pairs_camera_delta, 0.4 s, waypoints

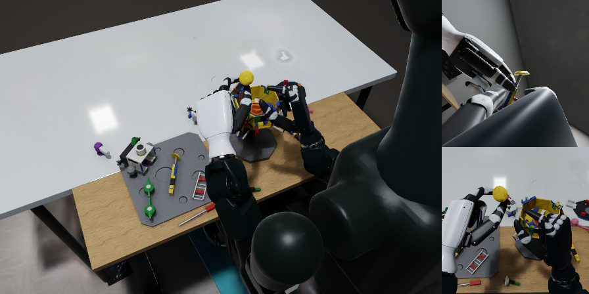R 99 -118 807, -81 -32 -49, 49 -84 -25, 26, tips -31 58 214, -22 100 207, -28 67 143, -46 80 131, -69 89 130. L 50 -145 799, 50 -77 39, -79 -59 -16, 11, tips 9 78 217, 3 111 213, 16 73 153, 34 84 140, 58 94 142. Camera 901, 0 -63 -78

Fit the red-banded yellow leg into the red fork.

R: position x=+0 y=+0 z=+0 rotation rx=+0.0 ry=+0.1 rz=+0.0 grip=-1 thumb thumb_x=+0 thumb_y=+0 thumb_z=+0 index index_x=+0 index_y=-1 index_z=+0 | L: position x=+15 y=+9 z=-14 rotation rx=+1.6 ry=+3.9 rz=+1.2 grip=-11
